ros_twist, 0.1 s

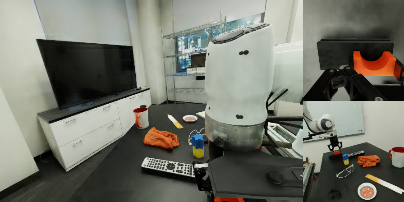R 346 224 46, -2 -3 -100, 99 11 -2, 61. Camera 425 455 360, 28 -92 -28, -96 -25 -12

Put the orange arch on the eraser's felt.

twist: {linear: {x: -0.006, y: -0.018, z: 0.011}, angular: {x: -0.06, y: 0.10, z: -0.01}}
gripper: {position: 0.021}
